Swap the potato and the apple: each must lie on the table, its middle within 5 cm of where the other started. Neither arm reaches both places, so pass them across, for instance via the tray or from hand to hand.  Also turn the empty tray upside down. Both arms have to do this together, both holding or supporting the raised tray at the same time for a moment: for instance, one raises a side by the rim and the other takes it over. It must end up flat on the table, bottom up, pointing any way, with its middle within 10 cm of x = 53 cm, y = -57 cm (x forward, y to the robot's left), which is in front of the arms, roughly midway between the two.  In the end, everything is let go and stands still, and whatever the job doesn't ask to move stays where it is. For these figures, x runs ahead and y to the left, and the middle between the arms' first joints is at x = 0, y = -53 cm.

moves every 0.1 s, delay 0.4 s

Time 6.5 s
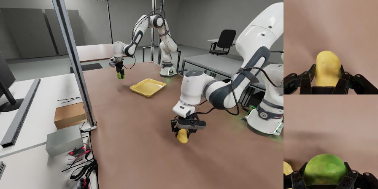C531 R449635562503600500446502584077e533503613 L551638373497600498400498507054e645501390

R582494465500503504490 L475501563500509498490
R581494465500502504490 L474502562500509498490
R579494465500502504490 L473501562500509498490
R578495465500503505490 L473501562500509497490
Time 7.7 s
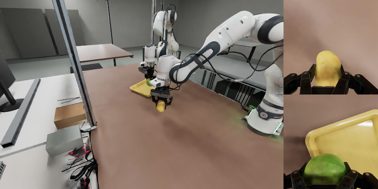C531 R525634519503600501446501584077e557495605 L530636434498600500406498535054e633512407

R574503451500503502490 L475513551501507498490
R569511452500503501490 L481522535501505498490
R565518453 L486529522501503498490
R546532464 L491532510
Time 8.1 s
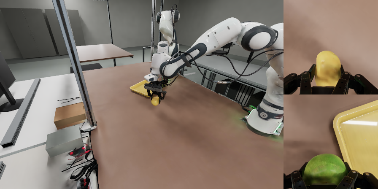C531 R549632507501600500446501584077e563496601 L522636453498600499410498543054e627521414

R530544474501503502490 L494532503
R513549483501503502490 L495525501
R503549487500503502490 L495518502
R499541489498502502490 L494513502
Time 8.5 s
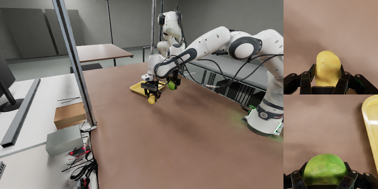C531 R571635495502600500446501584077e565500592 L519646462499600499412499547054e621531420

R498533490498502502490 L495510501
R500526491498502502490 L495508501
R501521491498503502490 L495508501
R502515492497503502490 L495505501
